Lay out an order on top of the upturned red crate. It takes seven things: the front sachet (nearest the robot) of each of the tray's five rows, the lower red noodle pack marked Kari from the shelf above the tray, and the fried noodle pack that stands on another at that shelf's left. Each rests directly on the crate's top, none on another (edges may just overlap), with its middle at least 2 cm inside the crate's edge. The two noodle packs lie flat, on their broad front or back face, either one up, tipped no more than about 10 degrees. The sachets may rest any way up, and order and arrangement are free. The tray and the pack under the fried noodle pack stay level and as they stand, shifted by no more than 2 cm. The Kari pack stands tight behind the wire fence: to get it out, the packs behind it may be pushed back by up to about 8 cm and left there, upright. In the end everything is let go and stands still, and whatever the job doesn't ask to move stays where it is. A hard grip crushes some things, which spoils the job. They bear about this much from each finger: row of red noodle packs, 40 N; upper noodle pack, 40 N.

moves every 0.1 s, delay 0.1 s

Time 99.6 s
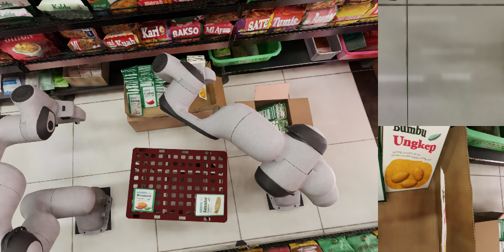C574 R511735362547588512588452506002e570666274 L371746325500600496599500513078e384657213

R509448485
R509468492
R510487497
R510496500
R510498500
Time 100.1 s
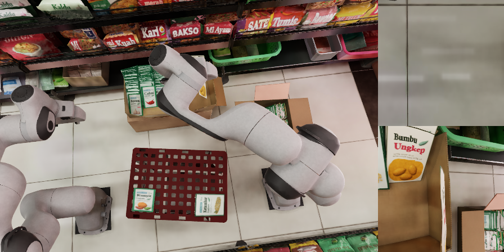C574 R510720358545589511589454507002e575662273 L371746325500600496599500513078e384657213

R510498500
R508499499
R506499498
R504499498
R502500499
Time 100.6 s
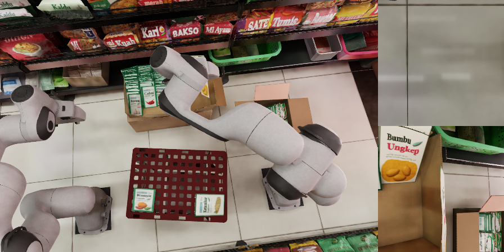C574 R513719358547587513587452507002e577661272 L371746325500600496599500513078e384657213

hold
hold
R498501502
R497501502
R497501501
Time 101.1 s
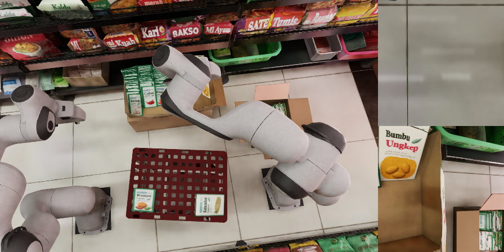C574 R514719357546588512588453508002e579660273 L371746325500600496599500513078e384657213

R498500501
hold
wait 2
R496499486496495503500
R493497472492490506500
R494496470491490506500
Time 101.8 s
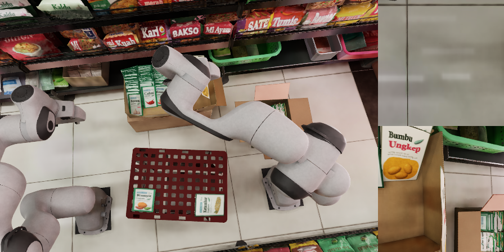C574 R512719356545589512588454509002e580660273 L371746325500600496599500513078e384657213

R495494463487487509500
R496493460484485510500
R499494468486487509500
R499494464484485510500
R498494461483483511500
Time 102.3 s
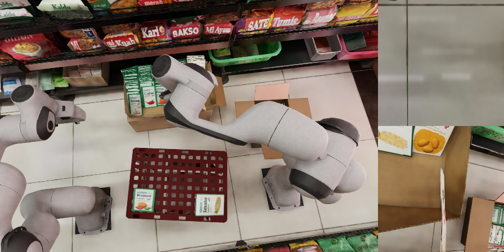C574 R509718343537593508589463525002e589656275 L371746325500600496599500513078e384657213

R498496468486486509500
R497495464485484510500
R496495460484483511500
R496495467486486509500
R496494463485484510500
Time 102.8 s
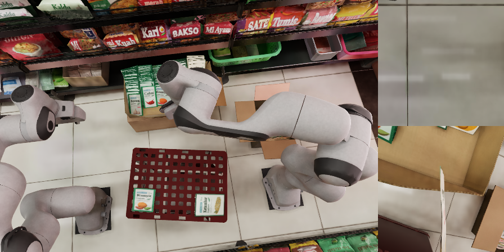C574 R507717331528596500587475542002e600653283 L371746325500600496599500513078e384657213

R496494461484483511500
R497495468486486509500
R496494464485485510500
R495494461484484511500
R496494467485486509500
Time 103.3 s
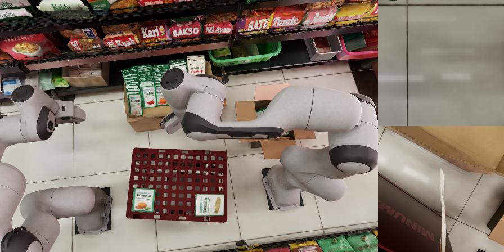C574 R504716318520597490581489558002e608653291 L371746325500600496599500513078e384657213

R495494461483485510500
R494494458482484511500
R495494465484487510500
R496494461483486510500
R495494458481484511500
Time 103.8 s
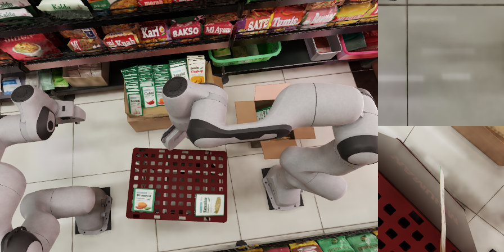C574 R501715303513597479569507572002e612655297 L371746325500600496599500513078e384657213

R496494466484487509500
R496494463483486510500
R495494459482485510500
R496494466484487509500
R495494463483486510500
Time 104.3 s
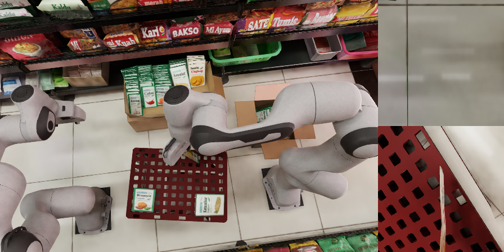C574 R499716289509594466556524580002e614656301 L371746325500600496599500513078e384657213

R494494461482484511500
R495494469483487509500
R495494466482486509500
R493494462481485510500
R494493469484487509500
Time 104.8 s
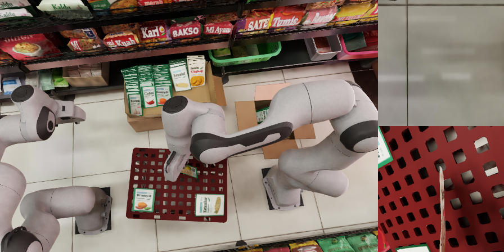C574 R497716275507589454540540583002e612658305 L371746325500600496599500513078e384657213

R494493465483486510500
R493493462482485511500
R494492470483488509500
R494494467483487509500
R493495464481486510500
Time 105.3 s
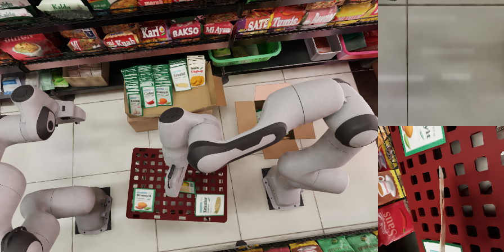C574 R494716262508582443522554581002e608660308 L371746325500600496599500513078e384657213

R494495470483488509500
R494503474485490508500
R495508480487492507500
R496511483488493506500
R497508488489495505500
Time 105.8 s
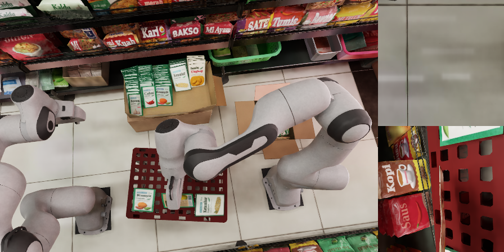C574 R493720250510575435508564576002e603662311 L371746325500600496599500513078e384657213

R497507492491497504500
R497505497492498503500
R497504499493499503500
R497503500493499503500
R497502499494499503500
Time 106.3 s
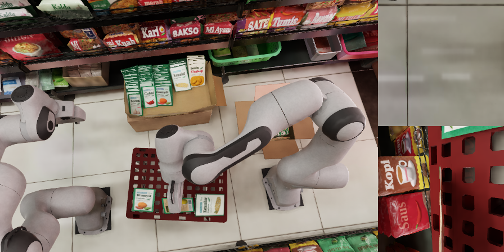C574 R493725247511574433505567574002e601663312 L371746325500600496599500513078e384657213

R497503499494499503500
R497504499494499502500
R497504499494499502500
R497502500494500502500
R497501500495500502500
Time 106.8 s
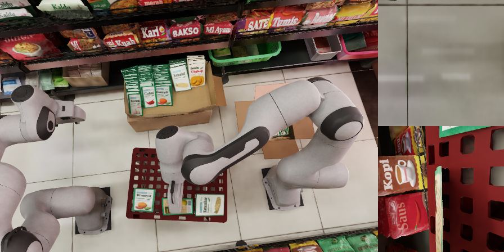C574 R492727247511573432504568573002e600663312 L371746325500600496599500513078e384657213

R497501500496500502500
R497500500496500502500
R497500500496500502500
R498500501496500502500
R498500501496499502500
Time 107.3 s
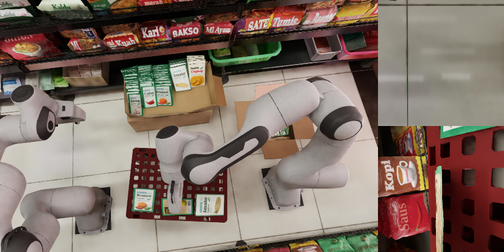C574 R492728246510572431504569572002e600663312 L371746325500600496599500513078e384657213

R499500501
R499499501
R499498500
R499498500
R499498500
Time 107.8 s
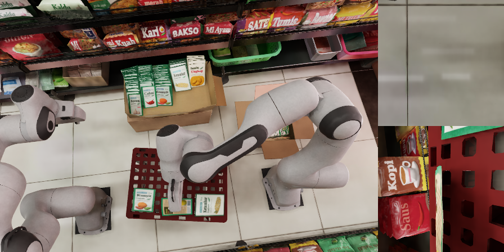C574 R492728247510570429503571570002e600664313 L371746325500600496599500513078e384657213

R499498500
R500498500
R500498500
R500498501
R500498500
R500498500
R500498500
R500498500
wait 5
R500498500501500500512
R500499500501500500512
R500499501501500500509
hold
hold
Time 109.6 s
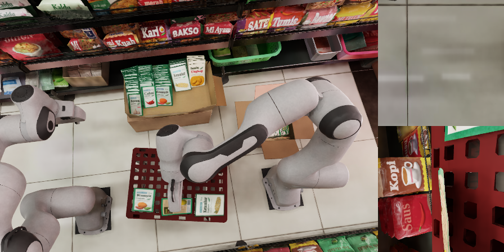C574 R492727246510570429502571570014e600664313 L371746325500600496599500513078e384657213

hold
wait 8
R501501512501500499506 L506501502496495495495
R502500522501500499506 L512502504492491490495
R501489531501500500507 L518504507488486485494
R501479536 L520505511485484482500
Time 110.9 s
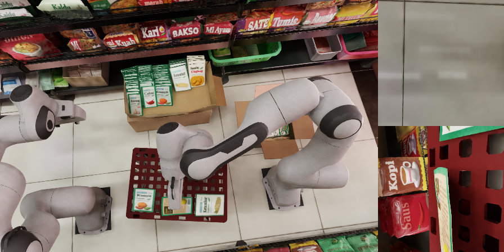C574 R492727250510570429503571570017e601664313 L373746324505600494598496517070e384657215

R496472538504504501500 L521506513484484482491
R492469538507508501500 L520507515484485482500
R492476529507509500500 L517506513486489486500
R489489530511513498500 L518505513486488486496
R485500533514517497500 L520504513485487485500
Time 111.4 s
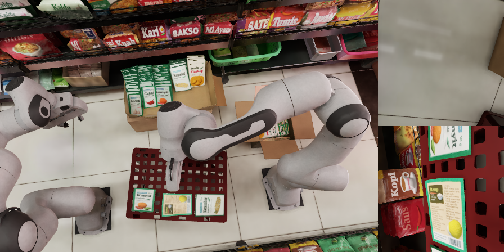C574 R491718262505571430507570571019e606663314 L378748326525595484592481534060e382653224

R482508538517521496500 L522503513485485483493
R478510542519523497500 L522504513484484482500
R477510543520524497500 L522504514484484481493
R476510543520524497500 L522505514483484481500
R476509543520524497500 L522505514483485481493
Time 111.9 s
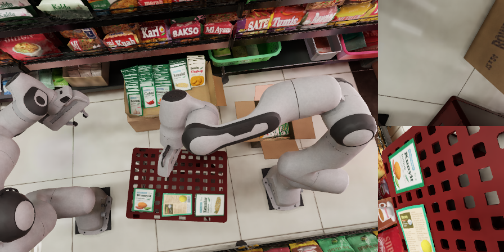C574 R486718276494581441527558577019e608660308 L385749329548585476579470553049e380651235

R475509544520524497500 L522505515483485481500
R475510546520524497500 L521505515483485482492
R475510547520525497500 L521504515484484482500
R475511548520525498500 L521504515484484482492
R475511547520525498500 L521503515484485481500
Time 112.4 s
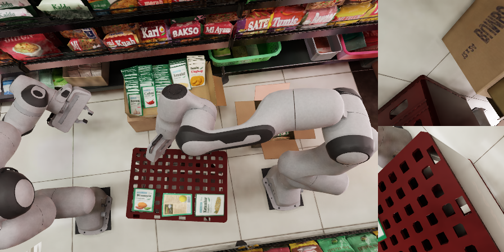C574 R479721292484591461551541575019e605655297 L393750332571566475559465573032e378651246

R474511545520524498500 L521503514484485481492
R473510543520524498500 L520504515484485481500
R474509541519524499500 L520505515484485482493
R474513539516523500500 L520505514484485482500
R479513525508516501500 L514504511488490487500
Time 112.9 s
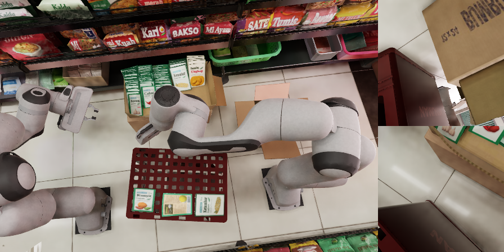C574 R472725311481598492575519564019e597655288 L400750336588544481534469589022e376652256

R478519525506515501500 L514504509488490487496
R476523528507516501500 L516504509488488485500
R477519522506513502500 L514502508490490488500
R475523522506513502495 L514505506489490487500
R474526525508515501495 L516505507488489486496
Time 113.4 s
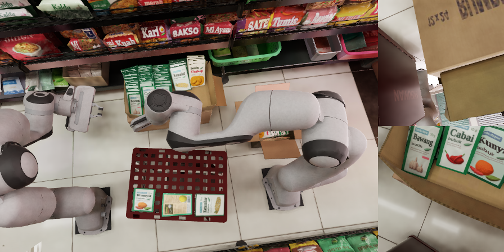C574 R468730325484598513588508546018e592658296 L406751340596525491515478596014e376653263

R477523521507513501500 L514504506490490487500
R476526523507514501500 L516506506489489487495
R476528526508515500500 L519506507488488486500
R479524522507513499500 L517505505490490487500
R477527524508515499500 L524510506490490487496
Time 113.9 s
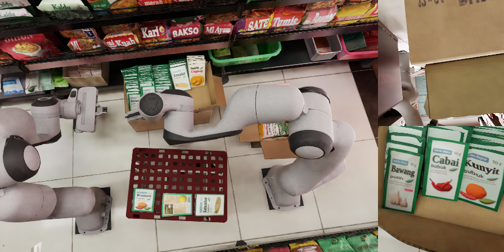C574 R463737336488595527595504530013e585663301 L411752343600509503499488599003e376654268

R476527524509515499500 L529512507490491488500
R478525521508514499500 L529513507491492489500
R481520512505509499500 L530514505493495492500
R485514503502504500500 L527513504496497495500
R488509499 L523512503497499497500
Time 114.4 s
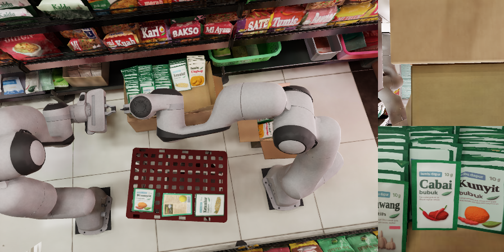C574 R459744345495593537599500514013e577669305 L420755345599498512488498599000e377656273

R491506497 L520511503
R492505496 L517510503
R493506495 L514510504
R493507495 L513508505
R495506497 L513507505
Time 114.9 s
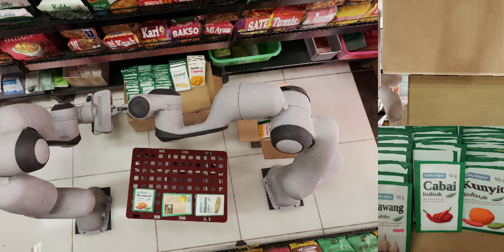C574 R458744344495592538599500514013e576671306 L425757345599496512488501599000e379657276

R497504499 L513506505
R499501502 L514506505
R500499502 L512506505
R500498501 L509506505
L506506505
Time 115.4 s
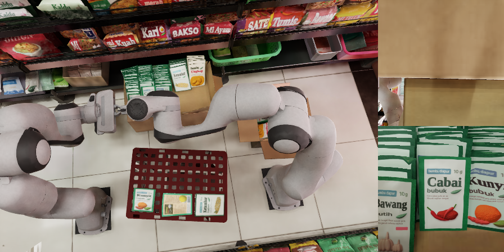C574 R456746344495592538599500513013e574672306 L428757345599496512488501599000e379657276

L505506505
L505506505
L505506504
L504505503
L502503502
